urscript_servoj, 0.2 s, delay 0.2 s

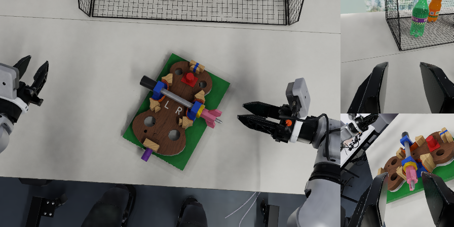R joints -72 -53 73 61 83 21 92, 334 -142 139, 13 97 -22, 76 -24 -61, 37. L joints 7 72 9 -11 -72 11 2, 343 284 145, 96 -11 -27, -11 -99 1, 34. Camera 144 -33 823, 22 5 -97, 21 -98 0
servoj([-1.2540, -0.9269, 1.2677, 1.0585, 1.4482, 0.3672, 1.6006]) # right
rq_move(138) # right
servoj([0.1180, 1.2577, 0.1484, -0.1912, -1.2559, 0.1833, 0.0319]) # left
rq_move(148) # left

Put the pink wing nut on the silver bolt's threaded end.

rq_move(136) # right
servoj([0.5218, 1.4150, 0.6091, -0.1496, -1.3159, 0.3443, -0.3197]) # left
rq_move(147) # left
